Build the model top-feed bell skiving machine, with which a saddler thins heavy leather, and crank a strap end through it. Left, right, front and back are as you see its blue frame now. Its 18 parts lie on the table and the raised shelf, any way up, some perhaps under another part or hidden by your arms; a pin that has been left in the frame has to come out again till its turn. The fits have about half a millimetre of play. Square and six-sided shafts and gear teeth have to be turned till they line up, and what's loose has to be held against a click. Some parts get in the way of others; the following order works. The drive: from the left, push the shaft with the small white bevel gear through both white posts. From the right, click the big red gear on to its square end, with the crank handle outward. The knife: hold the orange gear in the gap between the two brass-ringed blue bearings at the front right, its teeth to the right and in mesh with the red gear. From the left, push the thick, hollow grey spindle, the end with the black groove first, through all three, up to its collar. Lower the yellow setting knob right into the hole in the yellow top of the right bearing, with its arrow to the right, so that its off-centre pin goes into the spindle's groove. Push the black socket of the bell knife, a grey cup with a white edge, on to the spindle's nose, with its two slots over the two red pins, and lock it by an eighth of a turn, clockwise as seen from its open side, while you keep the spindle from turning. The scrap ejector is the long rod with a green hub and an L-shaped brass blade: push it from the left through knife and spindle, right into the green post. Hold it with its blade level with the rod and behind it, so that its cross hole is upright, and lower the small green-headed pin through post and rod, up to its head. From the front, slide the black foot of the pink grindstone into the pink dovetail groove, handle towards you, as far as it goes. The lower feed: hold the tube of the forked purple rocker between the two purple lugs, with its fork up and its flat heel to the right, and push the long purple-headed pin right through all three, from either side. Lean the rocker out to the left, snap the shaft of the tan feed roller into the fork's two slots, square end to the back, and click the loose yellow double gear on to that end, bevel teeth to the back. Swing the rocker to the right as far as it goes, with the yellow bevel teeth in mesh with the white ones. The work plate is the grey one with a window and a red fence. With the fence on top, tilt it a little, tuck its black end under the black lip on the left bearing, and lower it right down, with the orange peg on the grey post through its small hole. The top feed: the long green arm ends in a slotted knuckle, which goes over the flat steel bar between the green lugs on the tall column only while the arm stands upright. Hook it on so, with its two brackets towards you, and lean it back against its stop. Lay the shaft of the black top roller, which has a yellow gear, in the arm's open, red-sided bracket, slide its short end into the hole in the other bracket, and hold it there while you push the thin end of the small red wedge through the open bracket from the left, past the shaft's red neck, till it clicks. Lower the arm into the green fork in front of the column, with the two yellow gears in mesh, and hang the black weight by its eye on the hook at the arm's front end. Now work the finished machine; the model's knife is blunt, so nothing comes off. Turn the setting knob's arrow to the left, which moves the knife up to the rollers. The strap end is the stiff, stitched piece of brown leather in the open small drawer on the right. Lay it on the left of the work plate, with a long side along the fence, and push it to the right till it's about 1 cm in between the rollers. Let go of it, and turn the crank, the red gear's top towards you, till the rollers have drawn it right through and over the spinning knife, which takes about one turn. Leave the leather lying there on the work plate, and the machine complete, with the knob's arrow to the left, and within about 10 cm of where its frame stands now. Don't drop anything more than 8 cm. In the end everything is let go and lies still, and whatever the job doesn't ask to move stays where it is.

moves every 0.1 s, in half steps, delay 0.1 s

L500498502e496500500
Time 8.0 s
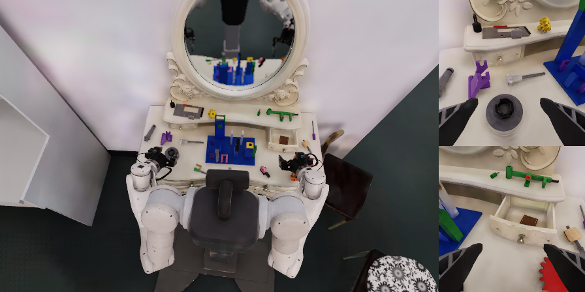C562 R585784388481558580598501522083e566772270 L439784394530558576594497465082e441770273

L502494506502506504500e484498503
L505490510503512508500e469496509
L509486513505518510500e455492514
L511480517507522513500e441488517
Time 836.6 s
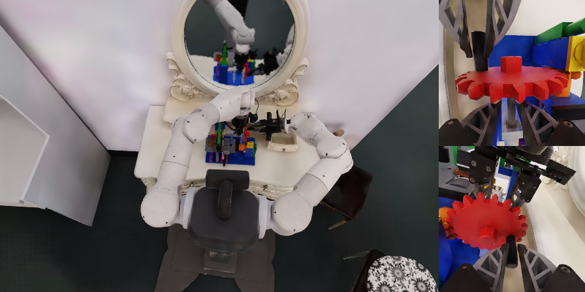C562 R542784426414547518506474596014e604707351 L524785420499599489494489401021e475695371

hold
hold
L500478500
L500456502
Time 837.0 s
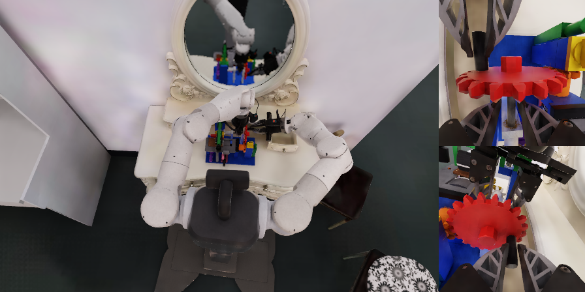C562 R542784426414547518506474596014e604707351 L524784419499599488494488401021e475694370

L501426512
L501412512
L501444510
L500482506
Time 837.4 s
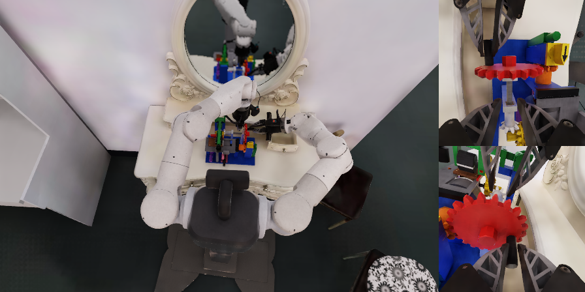C562 R542784426414547518506474596014e604707351 L524770421499599489494489401021e475689369

hold
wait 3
L471478492508506497500
L443456487518514495500
L430438480520518494500
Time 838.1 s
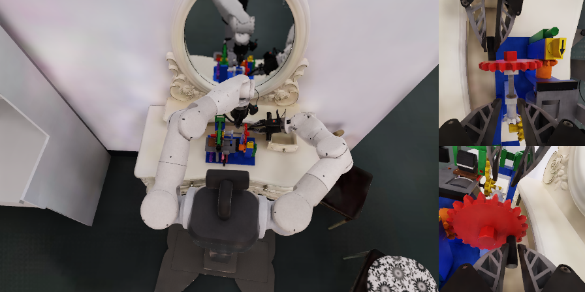C562 R542784426414547518506474596014e604707351 L520767422500600493491493401021e470684368

L437446469518520495500
L464470481510512497500
L491492489
L503502494
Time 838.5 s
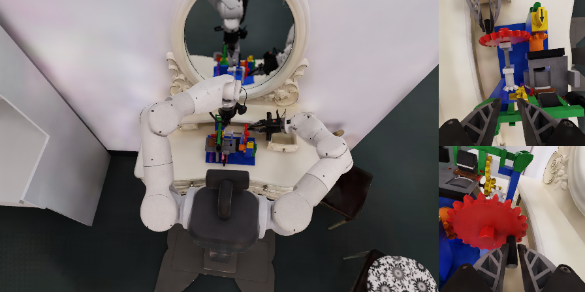C562 R542784426414547518506474596014e604707351 L510759418503600503482504402021e453671364

hold
hold
L482494505502502502500e490492495
L428482526510502505500e464476483
L357464546519500512500e433456461
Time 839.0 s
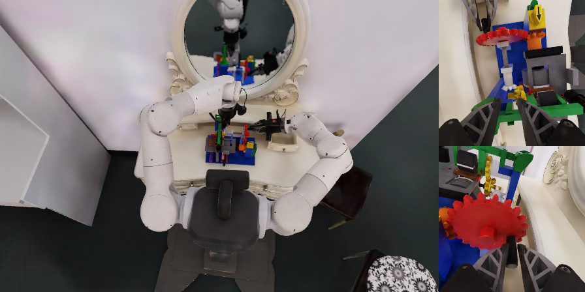C562 R542784426414547518506474596014e604707351 L505758420501600506480506402021e448668361

L301452545521500516500e407444439
L277450518519502514500e389444417
L272462483515504509500e377454398
L301486444508506499500e378474386
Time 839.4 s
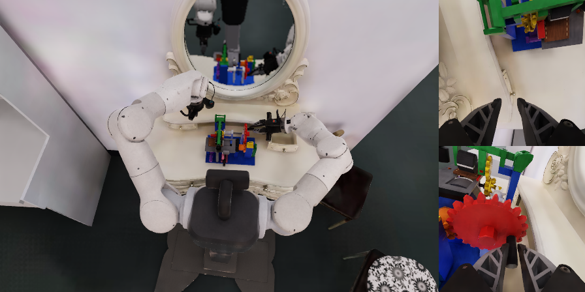C562 R542784426414547518506474596014e604707351 L460748425492598520477518404021e429661347

L349512416501510490500e386496385
L406530403497514484500e399516396
L458538407496516480500e419528412
L494536424498516480500e440530433
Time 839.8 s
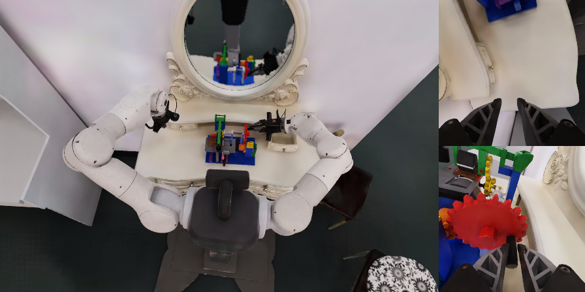C562 R542784426414547518506474596014e604707351 L438753408504598520470520407021e409660328

L506524451499512486500e465520461
L506508481500506494500e487508485
hold
hold
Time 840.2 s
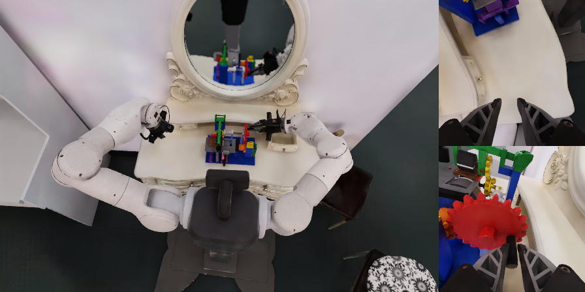C562 R542784426414547518506474596014e604707351 L438756402511598518467521408021e403664321

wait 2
R500492500
R498484500
R498486500
R498486498
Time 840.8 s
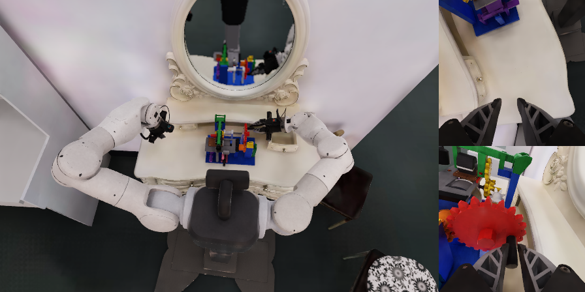C562 R542782426414548518506474597014e605706350 L438756402511598519467521408021e403664321

R500482496
R498486496
R497488492
R499486490
